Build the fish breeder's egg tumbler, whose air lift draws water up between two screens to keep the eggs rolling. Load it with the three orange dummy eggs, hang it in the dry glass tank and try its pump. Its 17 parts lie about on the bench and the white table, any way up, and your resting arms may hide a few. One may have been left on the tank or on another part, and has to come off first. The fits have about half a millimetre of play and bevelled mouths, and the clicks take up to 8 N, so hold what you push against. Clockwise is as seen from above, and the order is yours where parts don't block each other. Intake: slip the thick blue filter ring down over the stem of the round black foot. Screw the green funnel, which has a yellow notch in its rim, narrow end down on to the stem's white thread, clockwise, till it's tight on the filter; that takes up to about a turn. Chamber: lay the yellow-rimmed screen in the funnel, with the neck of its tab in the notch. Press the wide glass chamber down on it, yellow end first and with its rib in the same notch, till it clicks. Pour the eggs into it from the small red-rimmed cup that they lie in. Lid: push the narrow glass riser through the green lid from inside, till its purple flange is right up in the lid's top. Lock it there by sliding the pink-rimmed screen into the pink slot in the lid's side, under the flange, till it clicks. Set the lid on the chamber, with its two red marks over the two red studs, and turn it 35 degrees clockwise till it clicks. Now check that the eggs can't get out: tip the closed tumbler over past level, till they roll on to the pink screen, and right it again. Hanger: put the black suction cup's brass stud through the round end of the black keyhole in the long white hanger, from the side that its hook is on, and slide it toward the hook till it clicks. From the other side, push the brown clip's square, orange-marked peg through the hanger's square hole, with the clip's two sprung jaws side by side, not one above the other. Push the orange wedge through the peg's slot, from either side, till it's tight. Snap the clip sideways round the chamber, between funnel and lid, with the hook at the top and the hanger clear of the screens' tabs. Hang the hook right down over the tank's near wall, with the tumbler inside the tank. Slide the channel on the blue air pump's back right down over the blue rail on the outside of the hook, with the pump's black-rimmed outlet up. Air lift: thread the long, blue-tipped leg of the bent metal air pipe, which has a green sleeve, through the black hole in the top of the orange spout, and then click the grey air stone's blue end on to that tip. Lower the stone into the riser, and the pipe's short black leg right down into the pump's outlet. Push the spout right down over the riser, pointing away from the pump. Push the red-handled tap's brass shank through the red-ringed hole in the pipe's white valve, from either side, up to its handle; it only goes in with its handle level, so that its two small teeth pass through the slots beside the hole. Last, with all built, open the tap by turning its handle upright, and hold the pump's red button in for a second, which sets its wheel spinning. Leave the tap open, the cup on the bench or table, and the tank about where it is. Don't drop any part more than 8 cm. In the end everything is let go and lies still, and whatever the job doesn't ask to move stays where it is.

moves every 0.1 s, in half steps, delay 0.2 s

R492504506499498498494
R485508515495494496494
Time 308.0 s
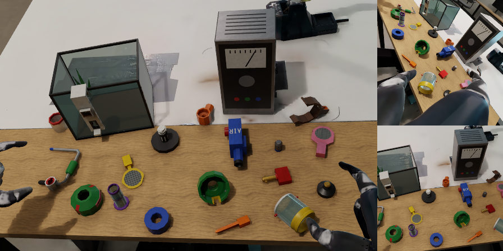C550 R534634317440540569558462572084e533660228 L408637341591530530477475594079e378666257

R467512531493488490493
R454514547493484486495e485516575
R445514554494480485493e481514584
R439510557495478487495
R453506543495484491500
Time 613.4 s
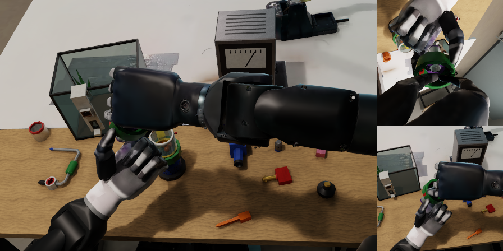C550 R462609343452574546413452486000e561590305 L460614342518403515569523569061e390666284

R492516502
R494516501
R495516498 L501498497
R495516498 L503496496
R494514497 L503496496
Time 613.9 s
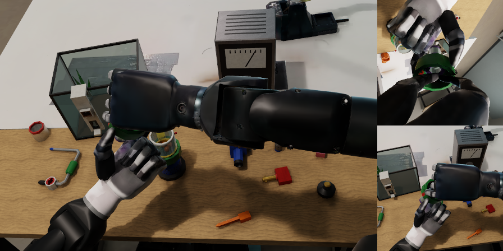C550 R461610344451574547413452486000e560591305 L459614343518403516568524570061e389666283

R494514497 L502496495
R495514496 L502496495
R495514496 L503496496
R495514496 L504496495
R495512496 L503496496
R495512496 L502496495
R495512496 L504496495
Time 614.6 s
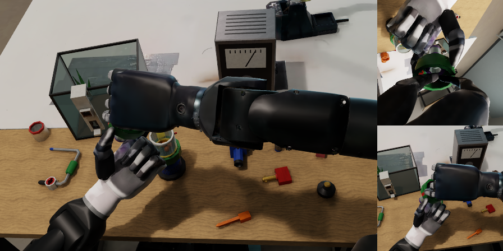C550 R461610345451573548414452486000e560591305 L459615344518403517567525570061e389666283

R495512496 L504496495
R495512496 L504496495
R495512496 L504496495
R497512495 L504496495
R495512496 L504496495
R495512496 L504496495
R499504494 L503496496
R503500494 L504496495
R513484491 L504496495
R521468489 L501496497
R527456491
R530450493 L493504508
R525460496 L494506510
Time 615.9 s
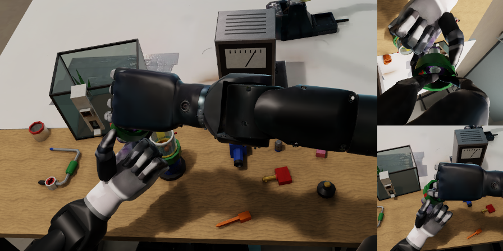C550 R464607342451575545413452487000e562589304 L461613342518403515570523568061e390666284

R518470500 L495506507
R508484498 L497506506
R504490498 L497506504
R502496499 L499504503
R503496501
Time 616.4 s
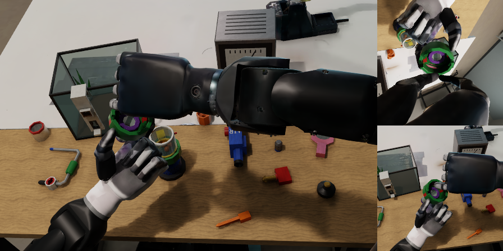C550 R467602342452575546413452487000e564584301 L460613342518403515569523569061e390666284

R503496501
R502496499
hold
hold
hold
hold
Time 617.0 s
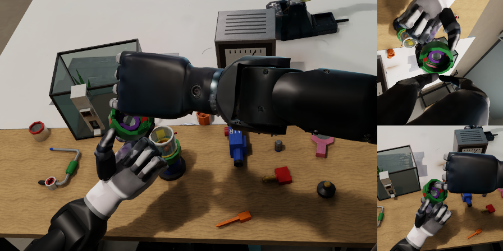C550 R467601342452575546413452486000e565584300 L460613342517403515569523569061e390666283

hold
R504494498 L497500499496500497490
R510488497 L496500500494502492490
R527494499504502503514 L494500501489504483490
R542504503508506503506 L491500500488506477490
R555530510510514502500 L491500500487506475490
R561548513509518504500 L489500501485506476490
R556552511506516503506 L491500500487504480490
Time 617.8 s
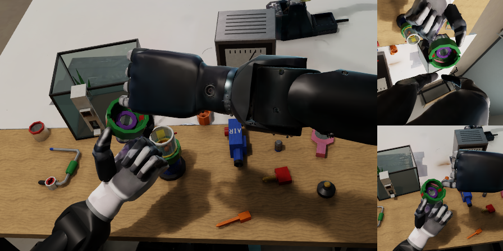C550 R473601342453571552413453487005e569585296 L458613343506403522574519565061e392667281

R556560511505516502508 L493500499488504481490
R556558511507516501506 L493500499487506480490
R558564512505518502500 L491500500489506479490
R539544506501512502500 L495500498493504486490
R539546505502512499507 L495500498493504486490
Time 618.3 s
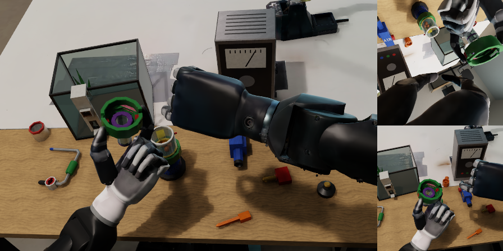C550 R486612345460565565412453493006e575593287 L456613343491406532579513560061e396668278

R547548512508514498507 L493500499491506482490
R557560513506516499500 L493498499489506479490
R537548505502512499500 L496498497493504486490
R537546505501512497507 L496498497493504486490
R546548510506514495507 L493500499489506483490
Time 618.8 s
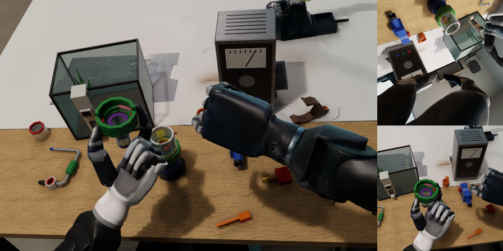C550 R495622348468562571411454500010e578600280 L455614344481410539582507557061e399669275

R556560511505516493505e505544463 L492498497489506479490
R536546504500510496500e503538471 L495496496494504485490
R536548504500510496508 L495496496493504488490
R545552508504512491507 L495496498492504484490
R553558511504516491505 L492496497491504482490
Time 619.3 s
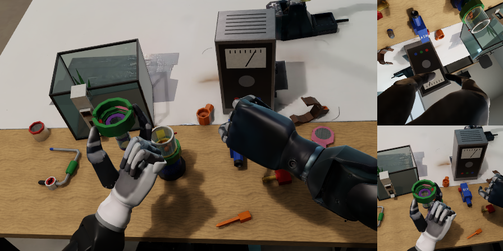C550 R505631350478560577409459506017e579606274 L453614344472416546584502554061e402669273

R533540503500510496500 L496498497493504488490
R533542503499508494508e497532477 L496498497497502490490
R543548509503510489507e496538475 L496498497498502492490
R553564511501514488505 L496498497496504493490
R530546502499508494500 L499498498497504495490
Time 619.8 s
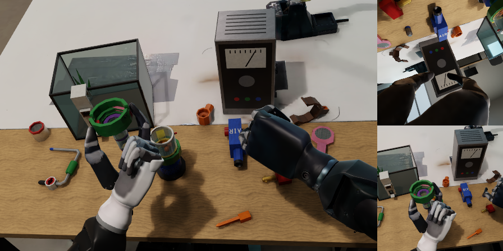C550 R516640354492557581407466514023e579611270 L453614344466421551585497553061e404669271

R530540505499508494506 L499496498
R539546509501508488506
R550558510501510484505e492532484
R530538505500506491500e492530484
R529542503496508493500
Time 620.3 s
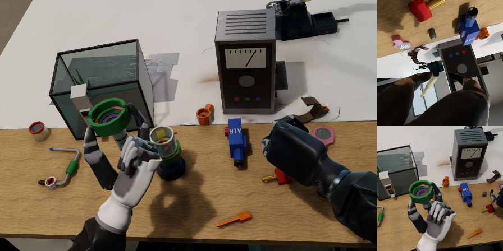C550 R526651356505557582405476522026e578615267 L452614344464422552585496552061e405669271

R539550506497508486500
R548556509496508484500
R530540505497504490500
R522534504497502490500
R523532506498504488500e492518497
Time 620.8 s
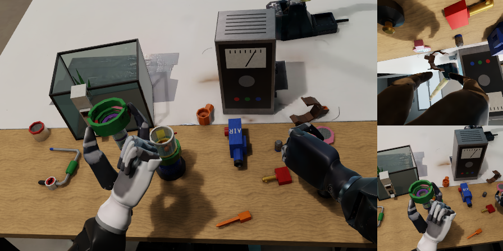C550 R536661359516558580405486529026e576620266 L452614344464423552585495552061e405669271

R523532506497504490500e491520496
R517528502497502495500
R516526501496502493500 Le491500509
R511520499499502494500 Le491500509
R507516501500500496500
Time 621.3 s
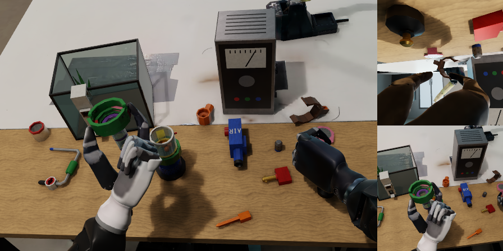C550 R541666360522558578405494532027e575622266 L452614344464423553586495552061e405669271

R507516501498500496500
R509516500
R507514501500500496500
R504514500499500494500
R500508500
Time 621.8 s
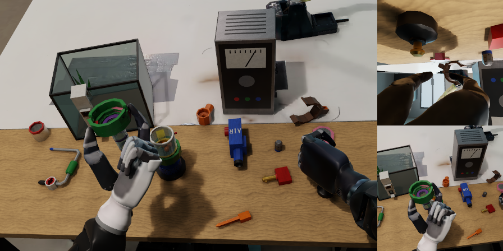C550 R544669361526558577406497533027e575623267 L452614344464423553585496552061e404669271

R497506499
R497504499
hold
hold
hold
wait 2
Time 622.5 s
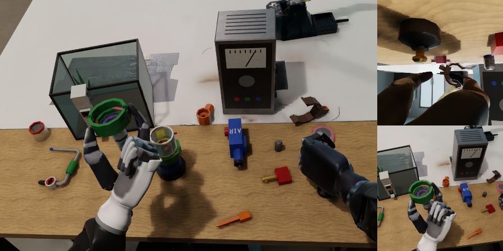C550 R544670361526558577406499533027e574623267 L452614344464423553586496552061e404669271

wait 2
R501504502
R503508505
R503514510
R501516515
R498512513
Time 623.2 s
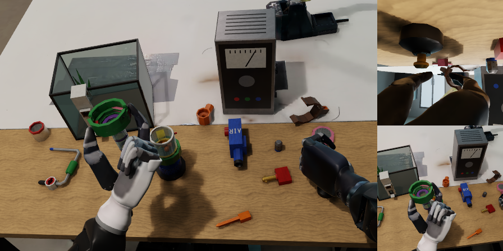C550 R545672362527558577406500534027e574624268 L452614344464423553586496552061e404669271

R497508511
R497506511
R498508513
R498508513
R498506510
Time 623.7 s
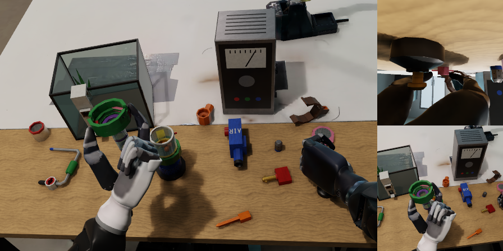C550 R545676364527558577406500534027e572626270 L452614344464423553586496552061e404669271

R498504510
R497502508
R496498505e495510498
R496496502501498502471e495508496
R498498501502498504471
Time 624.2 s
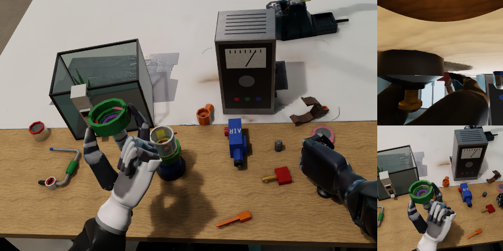C550 R545677366527557577406500533027e570627271 L452614344464423553586496552061e404669271

R498504496499498503488
R498504496498500501488
R499502498500500500488
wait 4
R499492498 L502502499500502500490
R499484498 L502500499501506502490
R502466499499502503490 L506500499505516504490
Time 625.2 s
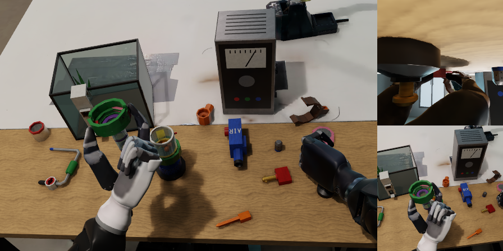C550 R545676366526557578405498532017e570628270 L452614344464423553586496552061e402669272

R508448503499504503490 L510500497508524507490
R513444502498512510490 L512500498507528510490
R515444503498518517490 L513502500507530510490
R513454500496522522490 L513502500508532511490
R512462498494526523490 L514502501508532511490
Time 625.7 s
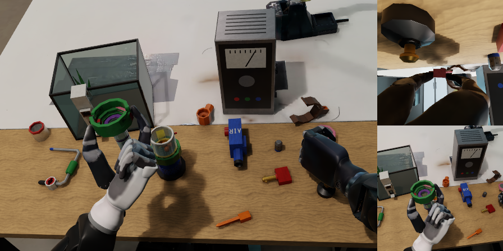C550 R545669364526563573408493539017e573625269 L453613344477420555594496534061e394667278

R509468495491526525490 L514502501510530511490
R503472494492524527490 L514500501510530511490e441466572
R503470496492524527490 L513500500508530511490e438458580
R500470496490524528490 L513498500511532512490
R496468497490522528490 L512498501510530511490
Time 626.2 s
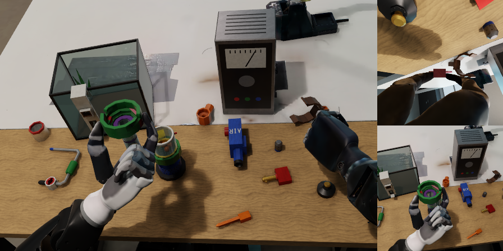C550 R546662363525575561424477560017e574623267 L457614344498416554600502506061e383662291

R495466498490522528490 L510498502509526509490
R496466500488522529490 L508500503506518508490e469454561
R494464501488522529490 L506500503505512504490e472454558
R491460505490520528490 L504500503505506504490
R489458506490518528490
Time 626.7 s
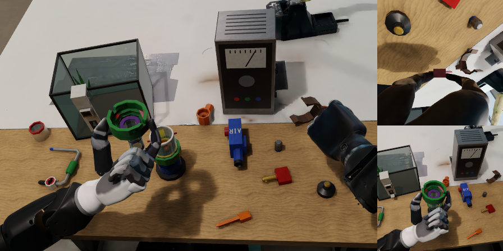C550 R546657361515588544445471578017e574623268 L459614344513413548599507487061e375654304

R488460507488516529490 Le488478524
R488460507489516531490 Le486472530
R488460507489516531490e494498519
R487462505486516530490
R485464506487514532490
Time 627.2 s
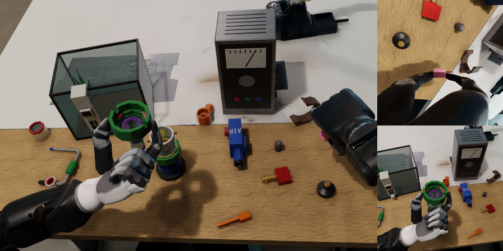C550 R543651360496595530466471589017e574621271 L459614344514413546599509486061e372648311

R483462507487512532490 Le489470531
R485462506485512533490 Le487464536
R485462506485512533490
R485464506485510533490 L498496501
R483464507485508533490
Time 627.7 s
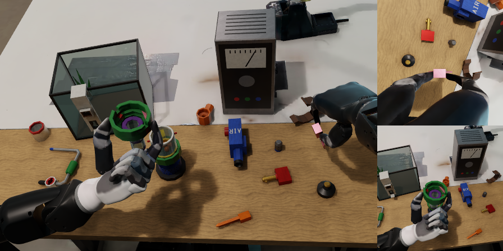C550 R539645359471594516484479596017e573621275 L459614344515413546599509486061e371645314

R481464508486508534490e487504523 Le495474525
R479464507486506534490e486506521 Le494470528
R475468504486504537490
R475468504486504537490
R478468505486504534490
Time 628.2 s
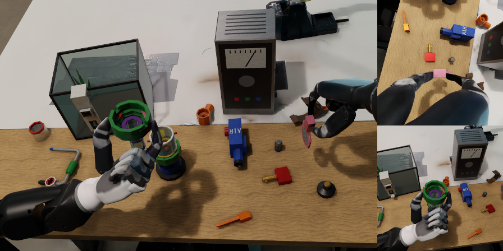C550 R535639359444583504493491599017e570621279 L459614344515413546599509486061e370641317

R475468504486502534490 Le499480519
R472468503487500536490 Le498476522
R472468503488500538490e499488514
R471468504486498539490e499486512
R478472505486498534490
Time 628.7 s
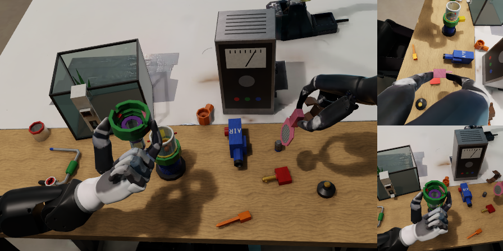C550 R528634358420560494494503600017e568622282 L459614344515413546599509486061e370639320

R476470506489498535490
R468470503490496537490 Le499482516
R464472501491494539490e490502512 Le500480518
R464472501491494539490e492500511
R471476504493494533490
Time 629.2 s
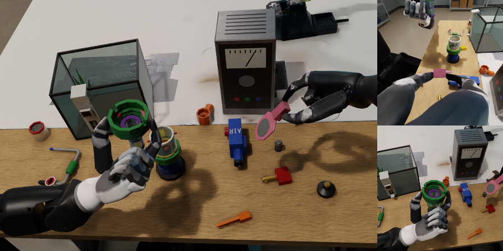C550 R523629358407534486490511599017e566623285 L459614344514413547599508486061e370638321

R468474503494494535490
R461472503495492539490
R460474501495490539490e478514514
R460478501495490539490e480514513 Le502486512
R462482502495492534490 Le502486512
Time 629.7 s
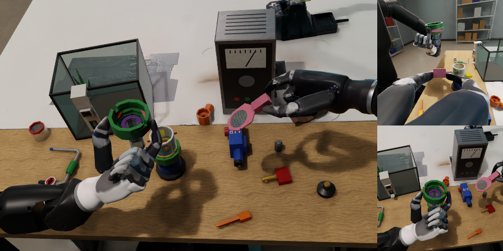C550 R514623358403497478478512597017e561627288 L459614344515413546599509486061e370636322

R458478502497492538490
R454476502498490539490
R448478500500490538490
R445476499500490538490
R463484499500492525490e474512511
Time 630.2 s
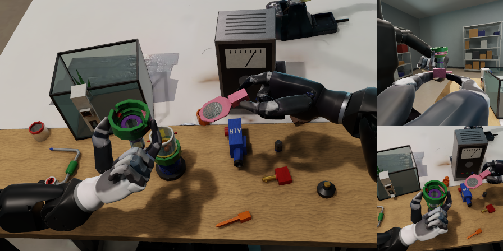C550 R505620359410468472468507595017e553632291 L459614344515413546599509486061e370635323

R468488499501494520490e481506510
R471488501502496517490 Le501488511
R471484501501496520490 Le501488511
R478488500500496513490
R483490498501498506490
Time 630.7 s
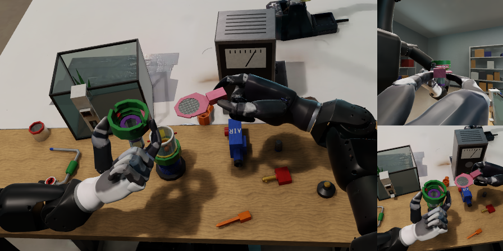C550 R496618358419451467462500592017e546636293 L459614344515413547599509486061e370634324

R486490499501500506490
R487490498
R486492496500500504490e502498499
R489492497500498504490e504496500
R489496497
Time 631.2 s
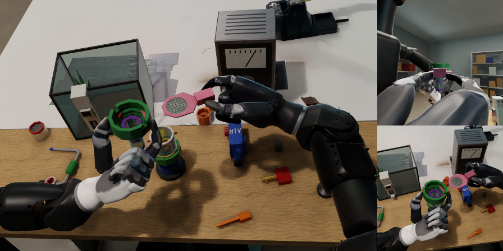C550 R492617358422447467462498592017e543638293 L459614344515413546599509486061e371633325

R490492498
R493492499
R497494499 Le502492508
Le502492508
R501496502
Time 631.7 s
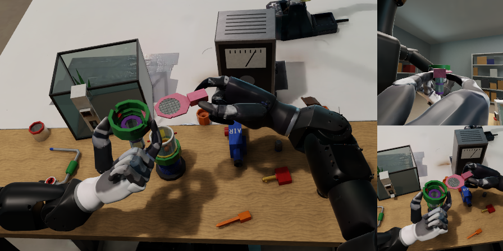C550 R491617357422447466461498592017e543638293 L458614345514413547599508486061e371633325

R501496502
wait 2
R496498497
R494498497500498500490
R490498494500494500490
R485500492499492498490
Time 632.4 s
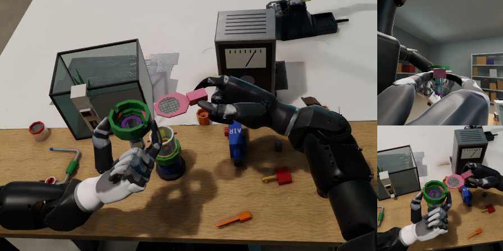C550 R490616357422447466461497592017e543639293 L459614344515413546599509486061e371632326

R488498495
R491498496
R490498494
R486500494
R485502492
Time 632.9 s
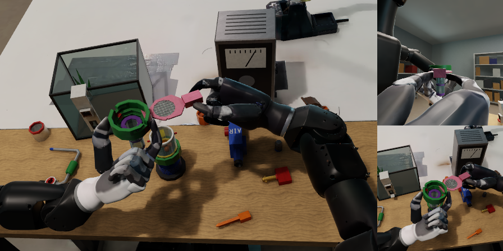C550 R488616356423447464458498591017e543638293 L459614344514413547599509486061e371632326

R485502492e505500497
R485504492e505498497
R486504491 L504502498
R489506492 L504502498
R487506493 L504502498
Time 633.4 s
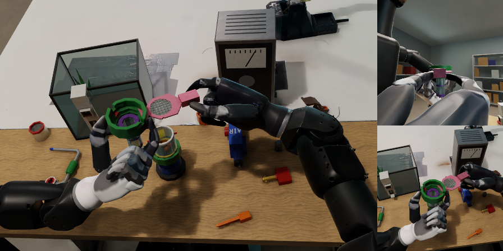C550 R487616356423446466460499592017e544638293 L458614345513412546599508487061e370632326

R487504493 L504502498
R487504493
R487504493
R487504493
R489504492
R489504492
R487504493
R487504493
R489504492
R487504493
R498506496
R507508501
R504512500
R500512500
R497502504 L496498502
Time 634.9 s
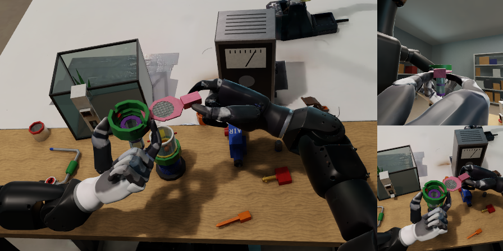C550 R488617355423447464458499591017e544638293 L459614344515413547599509486061e371632326

R497498508 L496498502
R497494506
R499490503
R502490499
R504490495
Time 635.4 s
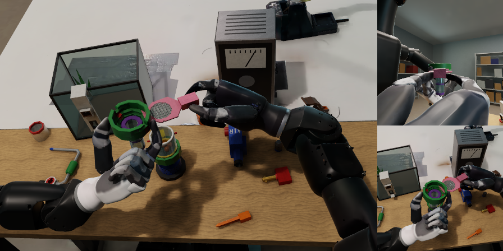C550 R487617356424447463457498590017e543638294 L459614344515413547599509486061e371632326

R507494492
R509500491
R508506494
R505508497e511498494
R503508501e506496499
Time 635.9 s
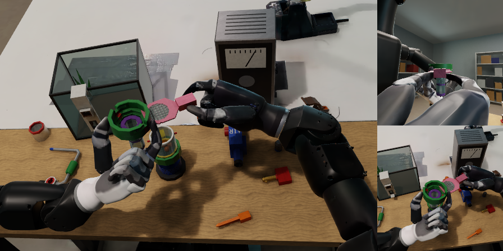C550 R486617355423448463457499590017e544638293 L459614344515413547599509485061e371632326

R501508506
R500504509
R497500511
R497494506
R497490504
